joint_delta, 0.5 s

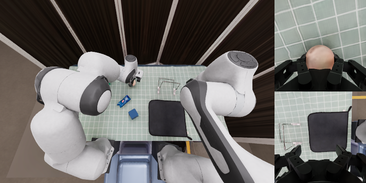R joints 1 -41 -1 -152 -1 113 45, 336 -250 324, 3 -1 -100, -100 -1 -3, 85. L joints -10 30 -6 -121 6 151 33, 549 89 26, 0 1 -100, -99 15 1, 52. Camera 121 4 858, 38 4 -92, 10 -99 1

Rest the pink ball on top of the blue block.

L510396486491479406514460
